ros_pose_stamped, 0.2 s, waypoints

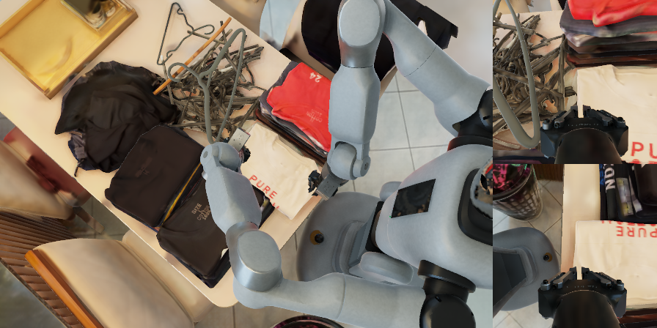R 258 -43 48, 15 13 -98, 94 -31 10, 9. L 518 -118 46, -1 -48 -88, -97 23 -12, 10. Camera 371 269 1335, 8 -25 -97, -94 -34 1
right_pose: {position: {x: 0.2580, y: -0.0433, z: 0.0476}, orientation: {x: -0.805, y: -0.585, z: -0.099, w: 0.012}}
right_gripper: {position: 0.0094}
left_pose: {position: {x: 0.5185, y: -0.1180, z: 0.0463}, orientation: {x: 0.589, y: -0.769, z: 0.196, w: 0.154}}
left_gripper: {position: 0.0101}

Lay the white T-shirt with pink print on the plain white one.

right_pose: {position: {x: 0.2529, y: -0.0409, z: 0.0476}, orientation: {x: -0.803, y: -0.589, z: -0.096, w: 0.015}}
right_gripper: {position: 0.0350}
left_pose: {position: {x: 0.5219, y: -0.1181, z: 0.0464}, orientation: {x: 0.594, y: -0.765, z: 0.196, w: 0.153}}
left_gripper: {position: 0.0350}
